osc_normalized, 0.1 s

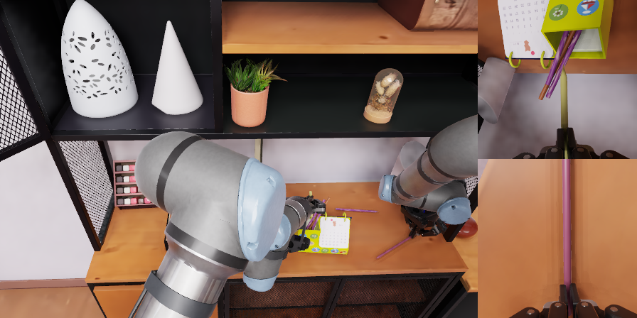R 568 -639 19, 0 0 -100, 88 47 0, 6. L 555 -249 217, 73 -50 -47, 44 87 -24, 6. Camera -111 2 947, 76 -4 -65, -4 -100 2

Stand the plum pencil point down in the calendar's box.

[-0.001, 0.001, 0.011, 0.000, 0.000, 0.000, 1.00, -0.013, -0.013, -0.072, 0.062, -0.049, -0.039, 1.00]
